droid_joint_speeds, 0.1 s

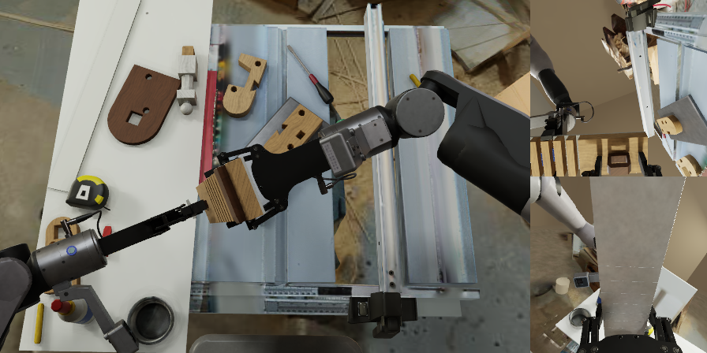R joints 97 34 -112 -83 82 -30 61, 359 83 290, -39 91 -14, 86 41 30, 60. L joints 19 59 -4 -113 62 -45 14, 367 138 188, 43 -89 -12, 22 24 -95, 53. Camera 172 32 909, 33 0 -95, 1 -100 0

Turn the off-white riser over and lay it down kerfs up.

[0.01, 0.02, 0.02, -0.04, 0.01, 0.00, -0.01, 0.72, -0.01, 0.00, 0.00, 0.00, -0.02, 0.00, -0.01, 0.27]
